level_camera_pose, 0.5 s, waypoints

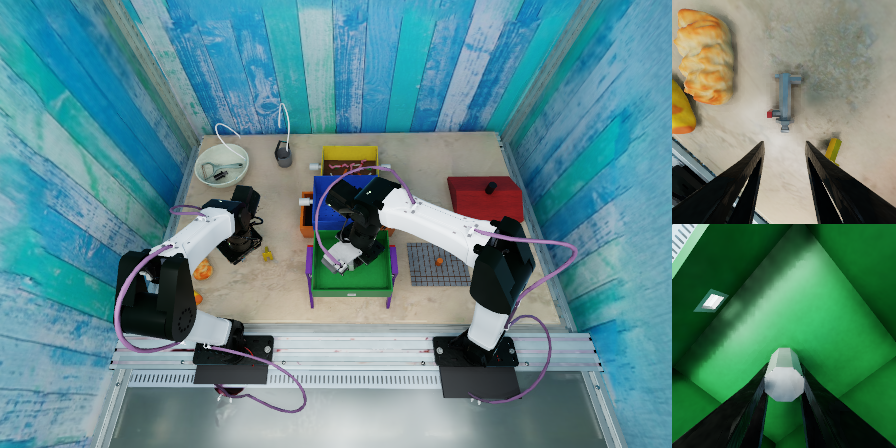R 26 721 302, -19 97 -17, -70 -1 71, 26. L -286 791 359, -24 97 7, 68 12 72, 42. Camera 852, -2 87 49, 100 2 0
R506680326481597483430499571026 L428698340476597507568512572042

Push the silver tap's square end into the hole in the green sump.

R507680326482597483430499571052 L428700340477597508568510572041
